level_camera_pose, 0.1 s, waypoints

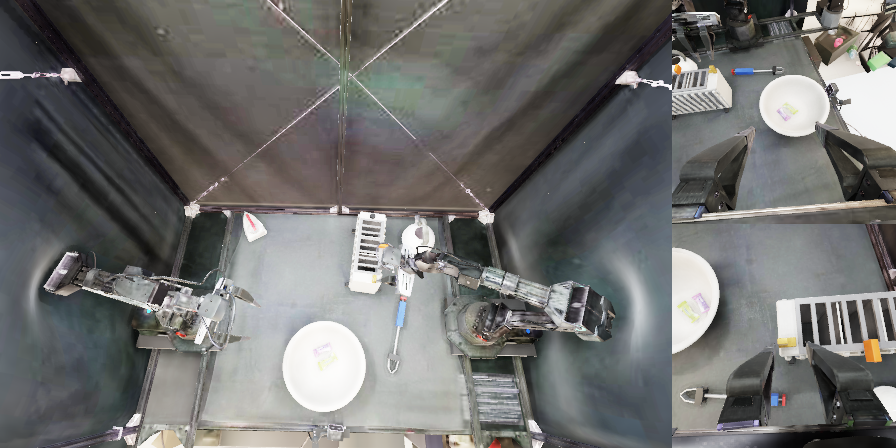R 150 942 285, -65 76 8, 16 3 99, 33. L -196 795 122, 80 57 -18, -22 1 -98, 70. Camera 1135, 1 90 44, 100 -1 0
R538736321435576508516503599033 L451699280580557482478501402070

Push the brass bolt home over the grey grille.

R536742321437577508514501599034 L451698280580557482478500402070
